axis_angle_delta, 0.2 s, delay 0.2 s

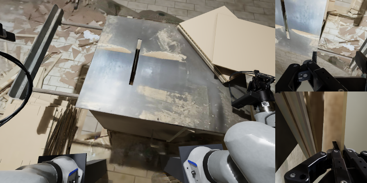R 381 -608 95, 97 -22 -8, 8 -2 100, 6. L 366 334 374, 41 -25 -88, 9 97 -23, 70. Camera 76 2 676, 38 -5 -92, -6 -100 3

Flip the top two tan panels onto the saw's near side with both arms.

right position: -0.3 2.0 6.1; rotation: -0.09 -0.47 0.88 6.7; gripper: 0.0
left position: 1.3 -2.5 -1.8; rotation: -0.89 0.31 -0.32 12.0; gripper: 7.0
